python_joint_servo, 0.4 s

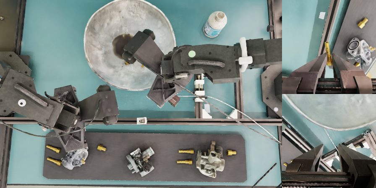R joints 2 11 4 0 75 42, -18 -66 135, 1 -1 -100, 78 -63 2, 27. L joints -22 -5 29 -1 65 -36, -120 182 123, 0 0 -100, -97 -25 0, 8. Camera -164 11 793, 18 1 -98, 2 -100 0
right.servo_j([0.037, 0.185, 0.075, -0.001, 1.316, 0.726])
right.gripper.move(0.027)
left.servo_j([-0.391, -0.084, 0.509, -0.012, 1.135, -0.637])
left.gripper.move(0.008)

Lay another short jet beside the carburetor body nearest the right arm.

right.servo_j([-0.071, 0.380, -0.191, 0.009, 1.379, 0.810])
right.gripper.move(0.026)
left.servo_j([-0.488, 0.111, 0.298, -0.012, 1.146, -0.619])
left.gripper.move(0.000)
